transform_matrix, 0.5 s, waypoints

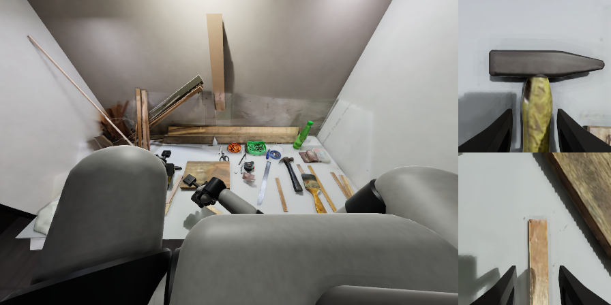R 351 209 66, 26 43 -87, 84 -54 -1, 33. L 528 421 28, 41 -1 -91, -2 -100 0, 34. Base. Camera 63 61 677, 70 0 -72, 0 -100 0
right matrix: 0.471 0.843 0.262 0.351 0.727 -0.538 0.427 0.209 0.500 -0.011 -0.866 0.066; gripper: 0.033
left matrix: 0.910 -0.024 0.414 0.528 -0.023 -1.000 -0.007 0.421 0.414 -0.003 -0.910 0.028; gripper: 0.034
base: 0.000 0.000 0.000

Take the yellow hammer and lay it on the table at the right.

right matrix: 0.470 0.843 0.262 0.351 0.726 -0.538 0.428 0.210 0.502 -0.011 -0.865 0.066
left matrix: 0.910 -0.026 0.413 0.527 -0.026 -1.000 -0.004 0.422 0.413 -0.007 -0.911 0.027; gripper: 0.036
